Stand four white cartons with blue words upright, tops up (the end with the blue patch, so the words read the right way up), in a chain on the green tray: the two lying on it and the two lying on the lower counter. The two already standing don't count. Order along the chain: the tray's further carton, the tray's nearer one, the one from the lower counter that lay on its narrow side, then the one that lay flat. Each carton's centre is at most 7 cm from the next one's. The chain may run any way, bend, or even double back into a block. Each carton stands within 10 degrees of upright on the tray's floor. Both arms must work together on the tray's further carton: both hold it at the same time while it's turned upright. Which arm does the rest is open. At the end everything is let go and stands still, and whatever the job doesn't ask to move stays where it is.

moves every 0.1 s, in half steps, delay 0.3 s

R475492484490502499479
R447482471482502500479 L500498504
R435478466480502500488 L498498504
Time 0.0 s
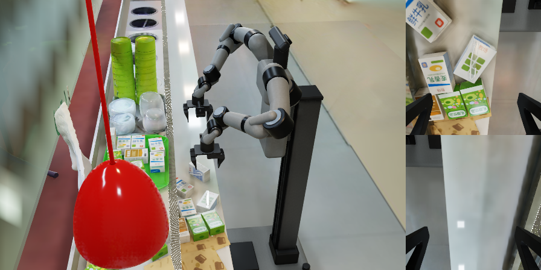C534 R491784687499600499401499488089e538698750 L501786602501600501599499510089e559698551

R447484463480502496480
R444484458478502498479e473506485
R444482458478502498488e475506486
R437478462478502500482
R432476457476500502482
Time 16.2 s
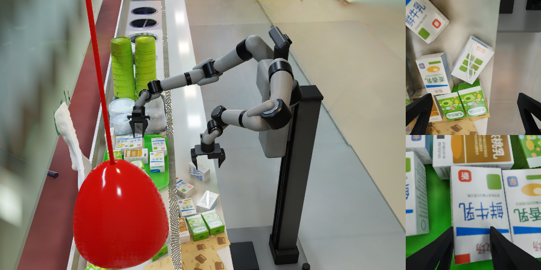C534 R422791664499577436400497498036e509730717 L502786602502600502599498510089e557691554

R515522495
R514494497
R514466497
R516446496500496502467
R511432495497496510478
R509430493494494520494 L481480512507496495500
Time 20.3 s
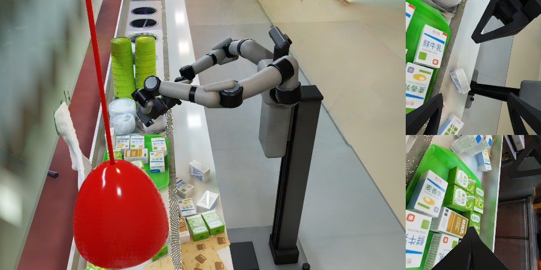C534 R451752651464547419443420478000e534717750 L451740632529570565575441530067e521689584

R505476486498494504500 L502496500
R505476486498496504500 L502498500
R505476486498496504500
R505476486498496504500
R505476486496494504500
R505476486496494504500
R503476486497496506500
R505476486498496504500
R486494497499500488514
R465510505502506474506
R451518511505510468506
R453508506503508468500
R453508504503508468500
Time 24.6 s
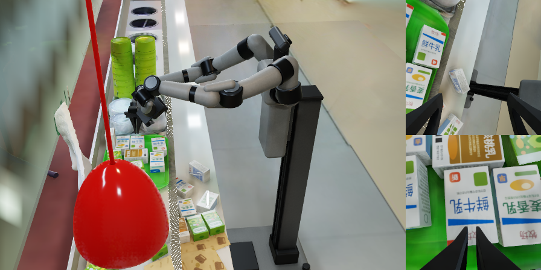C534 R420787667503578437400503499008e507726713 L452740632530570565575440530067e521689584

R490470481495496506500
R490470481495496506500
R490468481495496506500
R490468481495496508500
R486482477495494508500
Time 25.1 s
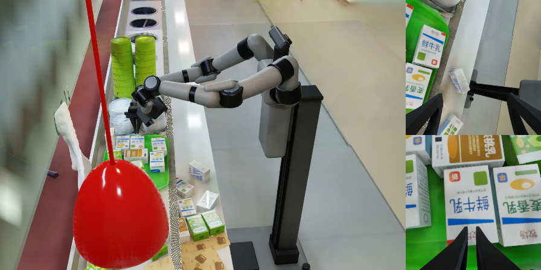C534 R420788667503578437400503499008e506726713 L452740632530570565575440530067e521689584

R480498474495494510500
R485506470495494508500
R491504469495494506500
R496498476493496505500
R500496482493496505500
R505494486496496504500
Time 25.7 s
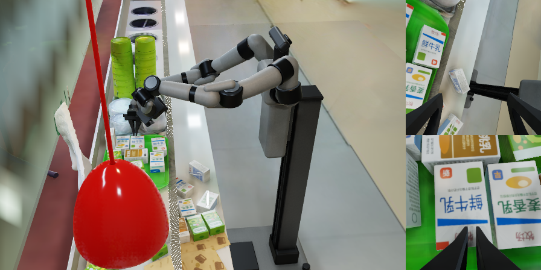C534 R417791666501578437400500499008e505726709 L452740632530570565575440530067e521689584

R511490489
R515492491
R512492499
R512490499
R512490499
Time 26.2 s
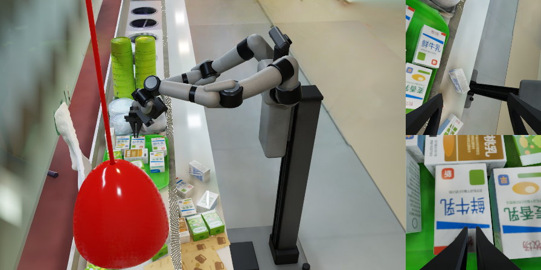C534 R419792665501577436400499497008e506727710 L452740632530570565575440530067e521689584

R504466496
R496442496
R494436483500498504540
R493436465497496506540
R493448463495496508540
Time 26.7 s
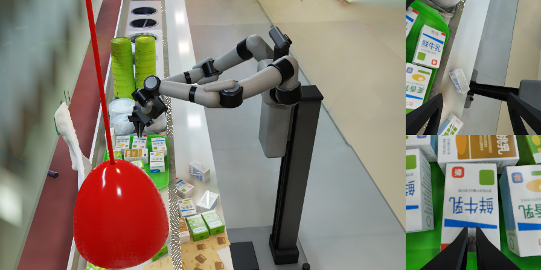C534 R423792666502577436400501498008e509728717 L452740632530570565575440530067e521689584

R492464475495498506535
R491474489497498506524
R489474489497498506511
R491474487497498506500
R491472485497498506500
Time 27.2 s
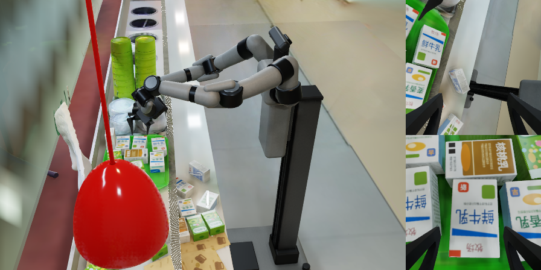C534 R424786663503577436400501497070e509726719 L452740632530570565575440530067e521689584

R489474487497498506500
R489472487495498506500
R489470485495496506500
R492472483497496506500
R491472485497498506500
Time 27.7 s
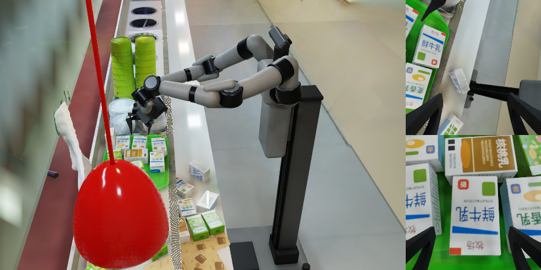C534 R424787664503577437400501498076e509726719 L452740632530570565575440530067e521689584

R490468483495496508500
R490470483495496508500
R489472485495498506500
R489472485497498506500
R488476481495498508500
R486482477495498508500
R488488477495496506500
R490490477495496506500
R492494479495496508500
R492500481495496508500 Le503486508
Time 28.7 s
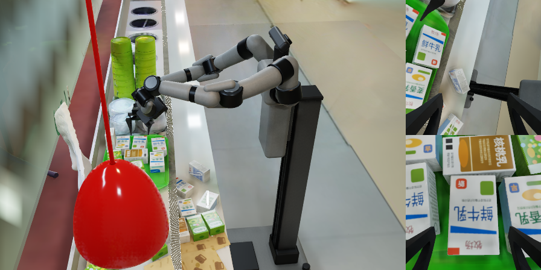C534 R423788664502578437400501499076e509726719 L452740632530570565575440530067e521689584

R490502483495498506500 Le503484510
R490502481495498506500
R490494477495496508500 L500498504
R490492477495496508500
R488486481495496506500
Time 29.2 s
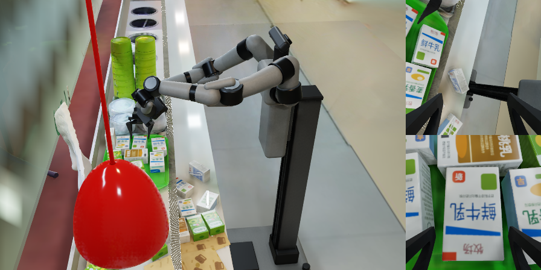C534 R423793664502578437400501499076e509728716 L452740632530569566574440529067e521687585

R488482481495496506500
R490476479495496506460
R490472479493496505460
R490472481495496506460
R492474479495496506460
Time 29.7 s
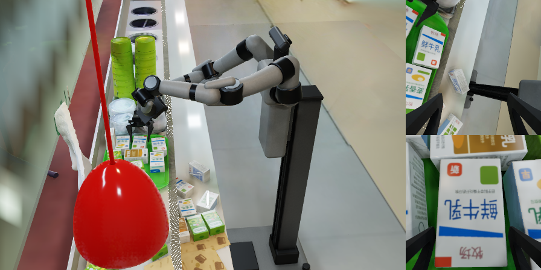C534 R423797664501578437400501499069e508730714 L452740632530569566575440529067e521687585

R492472479495496506460
R490472483495496506460
R489446485495496506490
R491418485495496506490
R494398483495494512490 Le501488510
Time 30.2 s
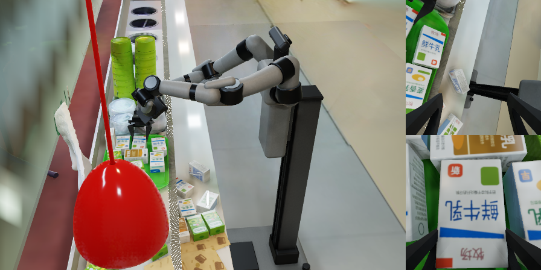C534 R423797663501578437400501499060e508730715 L452740632530569566575440529067e521687586

R492388481492492519490 Le501488510
R502396476491490529490 L496496500
R514410475491488535490 L496496502
R529422473490486537490
R533430475490486539490
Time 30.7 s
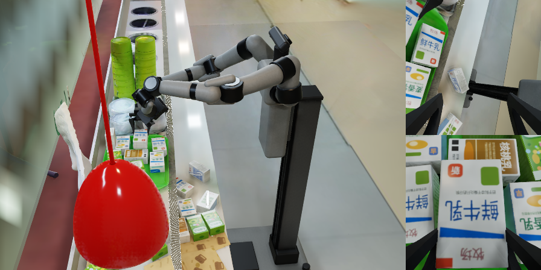C534 R425785662500577436400496496060e511726722 L452740632530569565574440530067e521686587

R535428473488484541490
R537424469488484543490
R537424467488484543490
R537420467490482543490
R539424468490482541490
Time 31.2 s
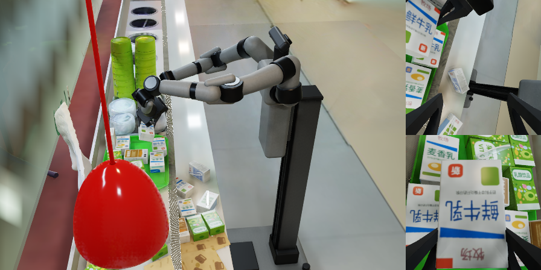C534 R433773658484571431406467488060e520723736 L452740632530569565574440530067e521685587

R541426468488482541490 Le501490508
R525442474491488527490 Le501490508
R522446476492488525490
R524442476491488529490
R531438471491486529490
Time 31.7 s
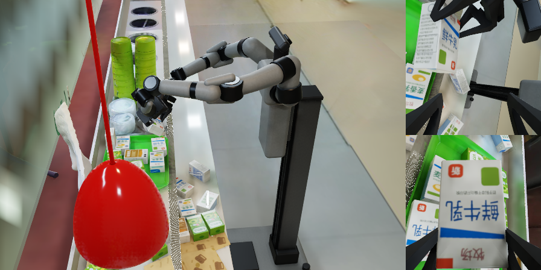C534 R443762654473560425422440481060e527719745 L451740632530569566575440529067e521685587

R520452476492490517490
R516456479493492515490
R516454477492492517490
R519452474492490517490
R516456475493490515490 L502500500
